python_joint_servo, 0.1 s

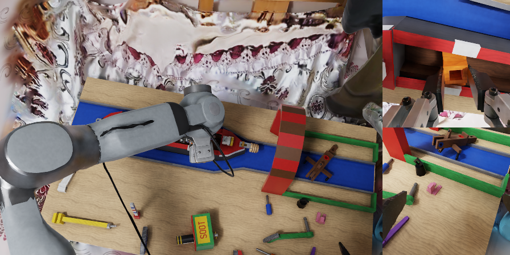R joints -114 79 73 134 19 -29 -42, 301 -326 233, 79 23 -57, 27 -96 -1, 100. L joints -38 -72 92 -83 10 -14 57, 564 59 180, 26 3 -97, -13 99 -1, 26. Camera 106 59 1290, 40 1 -92, 3 -100 0
right.servo_j([-1.992, 1.370, 1.279, 2.342, 0.333, -0.512, -0.736])
right.gripper.move(0.100)
left.servo_j([-0.659, -1.249, 1.602, -1.446, 0.175, -0.246, 0.992])
left.gripper.move(0.026)

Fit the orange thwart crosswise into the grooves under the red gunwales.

left.servo_j([-0.650, -1.218, 1.586, -1.460, 0.272, -0.362, 0.958])
left.gripper.move(0.000)
